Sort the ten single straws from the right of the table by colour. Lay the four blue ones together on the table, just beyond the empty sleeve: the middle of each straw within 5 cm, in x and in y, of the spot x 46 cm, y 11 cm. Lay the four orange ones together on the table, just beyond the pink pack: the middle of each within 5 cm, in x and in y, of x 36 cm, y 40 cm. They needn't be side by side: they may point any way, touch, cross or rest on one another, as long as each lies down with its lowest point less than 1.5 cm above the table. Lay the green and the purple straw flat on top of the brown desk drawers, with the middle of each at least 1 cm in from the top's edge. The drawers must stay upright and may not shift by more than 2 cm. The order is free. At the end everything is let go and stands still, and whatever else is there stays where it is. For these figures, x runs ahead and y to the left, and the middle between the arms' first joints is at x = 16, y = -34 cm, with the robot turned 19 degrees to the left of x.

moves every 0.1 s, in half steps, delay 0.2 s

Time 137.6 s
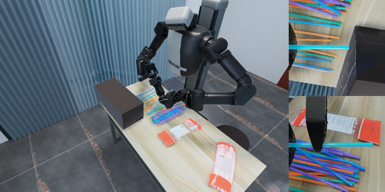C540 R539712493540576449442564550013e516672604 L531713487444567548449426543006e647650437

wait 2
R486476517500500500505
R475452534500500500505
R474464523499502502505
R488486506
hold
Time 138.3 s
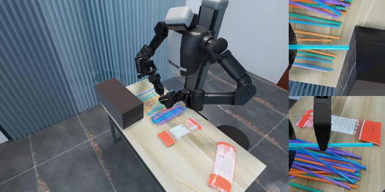C540 R536706498540576449442564550017e514670607 L531713487444567548449426543006e646650437

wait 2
L482506475496492502495e496508505
L438518404487470500495e491528518
L402530309480438497495e480554538
L399534229479412494495e472572557
L446544193487394487495e462580572
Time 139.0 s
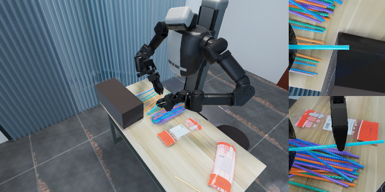C540 R536705498540576449442564550018e514669607 L521717467436571529439430538006e644656442

L515562200499384482495e455578582
L581584255516386477495e451570584
L617598332527398476495e450558578
L613590406528420481495e457542563
L575560460520452488495e473524540
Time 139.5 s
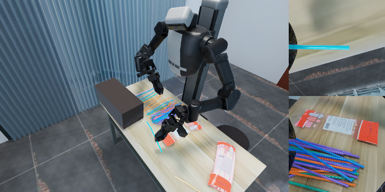C540 R536705498540576449442564550018e514669607 L529735401454585473423447465006e635672458

L532526489509482495495e489510517
L504502495
hold
hold
hold
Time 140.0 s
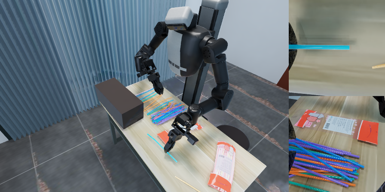C540 R536705498540576449442564550018e514669607 L538743396465589472430455445006e630676465

hold
L500512500
L500524500
L500520503500500500514
L499508504500500500509
L499500502500500500507
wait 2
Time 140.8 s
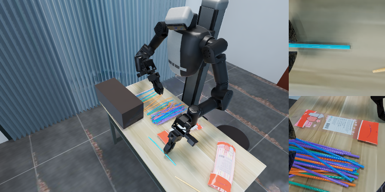C540 R536705498540576449442564550018e514669607 L538746396465589472430455445013e629676465

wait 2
L500482500
L500464500
L515438510499508504519
L534422525499514504519
L531450512499510502514
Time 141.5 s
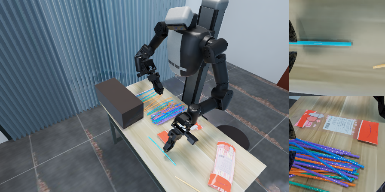C540 R536705498540576449442564550018e514669607 L538739398463589474429454446017e631676465

L512482502499502502505
L503500500
hold
hold
hold
